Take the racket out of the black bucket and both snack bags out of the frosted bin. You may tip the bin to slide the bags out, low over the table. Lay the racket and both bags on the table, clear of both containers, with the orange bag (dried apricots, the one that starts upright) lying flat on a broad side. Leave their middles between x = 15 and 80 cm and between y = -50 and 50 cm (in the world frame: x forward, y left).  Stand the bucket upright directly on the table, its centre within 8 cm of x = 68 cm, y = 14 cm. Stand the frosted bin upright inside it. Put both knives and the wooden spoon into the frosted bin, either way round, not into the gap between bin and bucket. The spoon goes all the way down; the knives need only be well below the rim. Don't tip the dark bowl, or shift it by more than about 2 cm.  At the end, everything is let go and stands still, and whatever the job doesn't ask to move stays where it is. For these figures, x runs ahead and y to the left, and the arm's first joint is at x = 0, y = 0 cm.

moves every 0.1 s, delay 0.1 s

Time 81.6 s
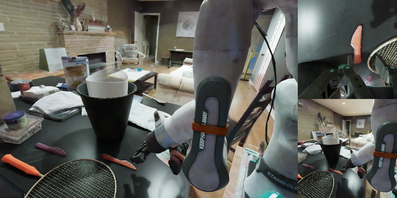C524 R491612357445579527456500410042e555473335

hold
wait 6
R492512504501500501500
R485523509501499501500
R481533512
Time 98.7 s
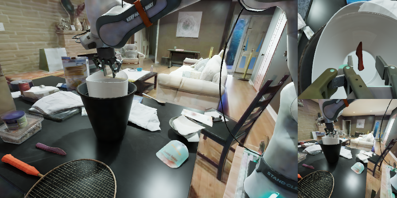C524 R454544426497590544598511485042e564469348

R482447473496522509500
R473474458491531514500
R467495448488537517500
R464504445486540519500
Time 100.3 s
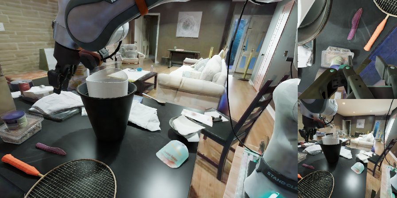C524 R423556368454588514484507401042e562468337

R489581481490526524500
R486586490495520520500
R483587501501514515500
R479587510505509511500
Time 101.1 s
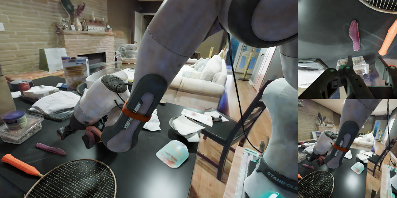C524 R422603370437572529455496411042e540489322

R474540507506500504500
R477523501504499503500
R480510498503499503500e489524491
R484503497502499502500
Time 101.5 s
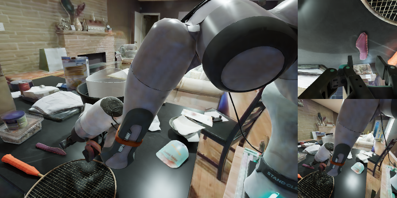C524 R419612372436570533454499411042e533500319

R486503496
R489506495
R491508496
R494508498
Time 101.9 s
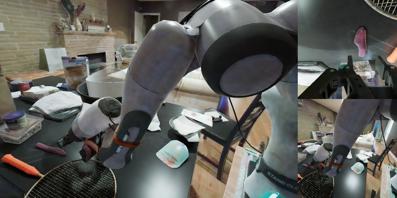C524 R417611371435569533454499411042e532502318

R497506499
R498502500
hold
R501497500
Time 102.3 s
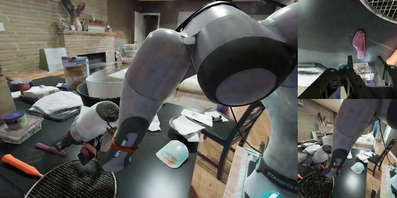C524 R415613371435568533454500411042e531504317

R502497500
R502498500
R503499499
R503499499
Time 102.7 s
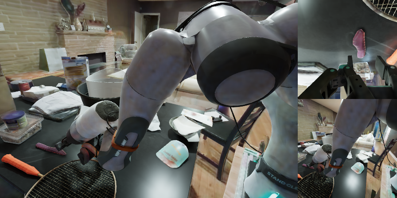C524 R415613372435568533455500411042e531505318

R503499499
R503499499
R503499499
R491508504
R480517510
R469527514499499500500
R461534518
R466538516
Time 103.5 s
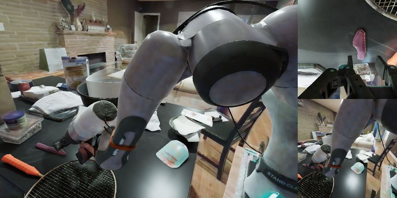C524 R411616374435569533455500411042e530508320

R473540511
R481537505
R486532500
R488527499
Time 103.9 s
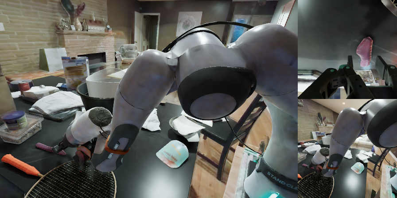C524 R407625377435569532455500411042e527517324

R490523499
R491517501
R492512502
R492509502
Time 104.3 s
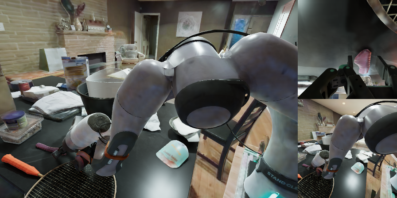C524 R406629376435569532456501410042e526520324

R493507502
R494507502
R494508502
R495508502
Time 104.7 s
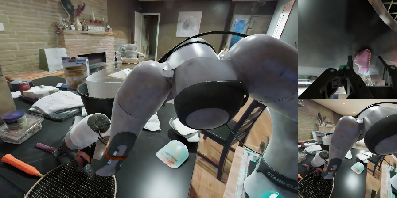C524 R406629376435569532456500410042e526522325

R496506501
R497504500
R499504499
R501504499
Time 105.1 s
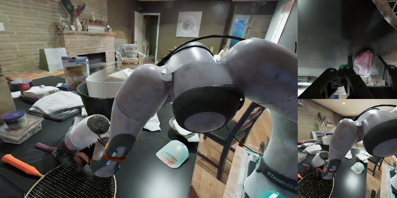C524 R404629377434568532455499410042e525523325

R502504499
R502504499
R503504499
R503504499
R503504499
R503504499
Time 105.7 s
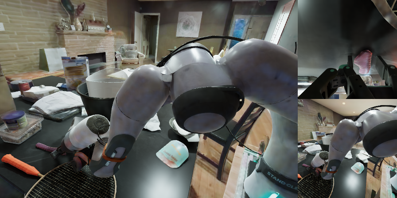C524 R404629377434568532455499411042e525524325

R503504499
R503501499500500499460
R503499499500500499460
R503499499500500499461
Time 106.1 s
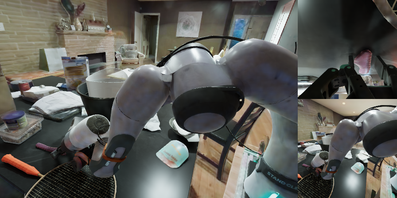C524 R404629377434568532455499410029e525524325

R503500498500500499471
R503500498500499499475
R503500498500499499475
R503500498500500499475
R503500498
R503500498
R503500498
R503500498
R503500498
R503500498
R503500498
R503500498
R503500498
R503500498
R505485496
R506470495499500498490
R516449486497500497490
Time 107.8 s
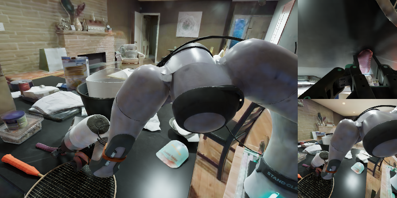C524 R404629376434568532456499410026e526521325

R524428479496500497490
R533411474495500496490
R541404470494500495490
R547402472494498492490
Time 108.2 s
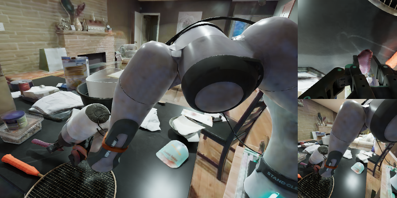C524 R407612370435570529456496410026e531506324

R551403475495496491490
R550402486498492488490
R549400495500489487490
R544398509504483484490
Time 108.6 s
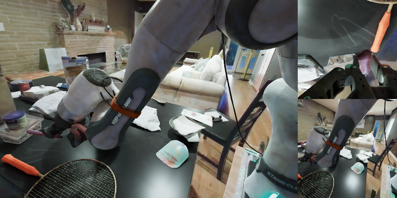C524 R416588362441578523461497408026e546482327

R540396521508479482490
R535396530511475481490
R531398534513473480490
R525401534513472480490
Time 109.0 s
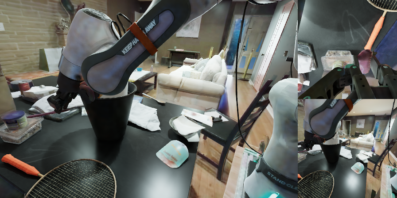C524 R426560366454587517486512402026e563467335

R520404533512472480490
R516407535512472480490
R514409538512472480490
R513415545513472480490
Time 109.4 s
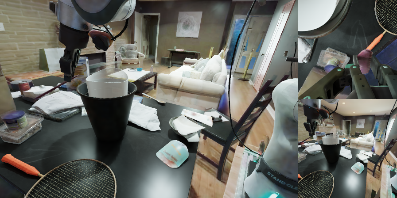C524 R434533373470594517521523405026e570463336

R512420550514471480490
R511431560516471480490
R510441569518470479490
R510456578520470480490
